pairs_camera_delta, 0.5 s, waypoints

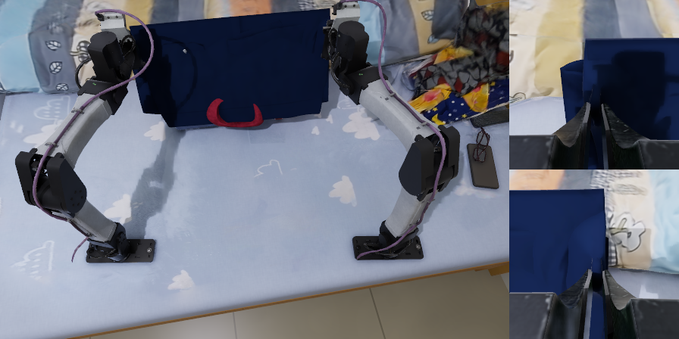R 215 -379 912, -5 -83 56, 100 -6 -1, 9. L -349 -352 921, -7 -81 59, 100 -8 1, 9. Camera 983, -2 -44 -90

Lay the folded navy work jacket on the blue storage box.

R: position x=-4 y=-33 z=+87 rotation rx=-14.6 ry=+0.7 rz=+0.7 grip=-9 | L: position x=-2 y=-43 z=+80 rotation rx=-12.4 ry=+1.5 rz=+2.7 grip=-9
